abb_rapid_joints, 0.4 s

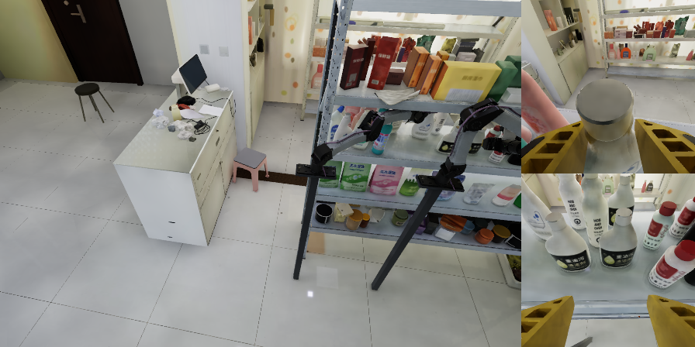R joints -92 80 56 -68 -59 -93, 135 -532 180, 86 -1 -51, -1 -100 1, 66. L joints -61 164 165 -44 -67 -38, 430 -161 172, 95 19 -26, 19 -98 -4, 42. Camera -1119 448 1031, 72 10 -69, 14 -99 0
T_ROB_R: MoveAbsJ [-91.5,79.8,55.8,-67.7,-59.2,-92.6], vmax, fine, tool0;
T_ROB_R: g_MoveTo 66.2;
T_ROB_L: MoveAbsJ [-61.2,163.7,165.3,-43.8,-67.5,-37.5], vmax, fine, tool0;
T_ROB_L: g_MoveTo 41.7;

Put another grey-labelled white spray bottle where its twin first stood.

T_ROB_R: g_MoveTo 66.8;
T_ROB_L: MoveAbsJ [-61.2,163.4,165.5,-43.2,-67.3,-37.6], vmax, fine, tool0;
T_ROB_L: g_MoveTo 14.3;
